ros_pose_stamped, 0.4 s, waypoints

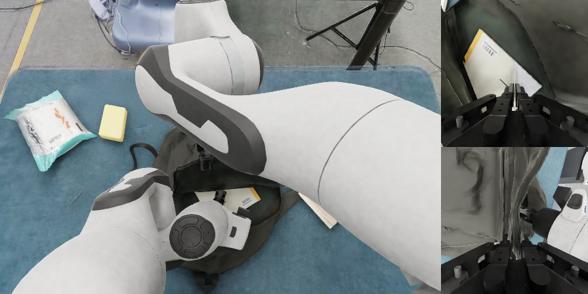R 478 25 215, -45 1 -89, -88 -16 44, 9. L 401 1 39, 31 -10 -95, -90 30 -32, 3. Camera 242 -20 847, 39 2 -92, 2 -100 -1
right_pose: {position: {x: 0.4776, y: 0.0254, z: 0.2153}, orientation: {x: 0.742, y: -0.630, z: -0.179, w: 0.144}}
right_gripper: {position: 0.0086}
left_pose: {position: {x: 0.4011, y: 0.0009, z: 0.0392}, orientation: {x: -0.578, y: 0.800, z: -0.131, w: 0.098}}
left_gripper: {position: 0.0028}

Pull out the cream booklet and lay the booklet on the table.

right_pose: {position: {x: 0.4861, y: 0.0262, z: 0.2487}, orientation: {x: 0.741, y: -0.632, z: -0.176, w: 0.142}}
right_gripper: {position: 0.0000}
left_pose: {position: {x: 0.3934, y: 0.0010, z: 0.0824}, orientation: {x: -0.577, y: 0.800, z: -0.133, w: 0.098}}
left_gripper: {position: 0.0000}
